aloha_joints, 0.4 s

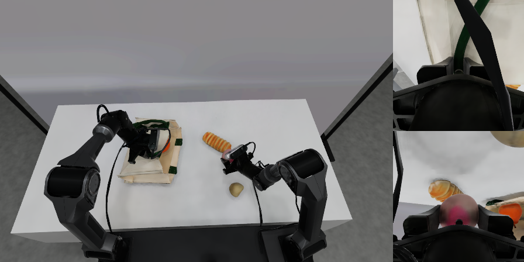R joints 17 119 -32 -11 -46 1, 361 -118 86, 69 42 -59, -53 85 -1, 57. L joints -7 103 -73 -15 66 105, 328 217 188, -3 -25 -97, 97 -25 4, 15. Camera -85 32 987, 54 -1 -84, -2 -100 0
[-0.123, 1.801, -1.278, -0.270, 1.154, 1.830, 0.15, 0.293, 2.083, -0.550, -0.197, -0.799, 0.025, 0.58]

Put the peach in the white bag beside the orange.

[-0.123, 1.801, -1.278, -0.270, 1.154, 1.830, 0.00, 0.290, 2.075, -0.552, -0.207, -0.803, 0.031, 0.35]
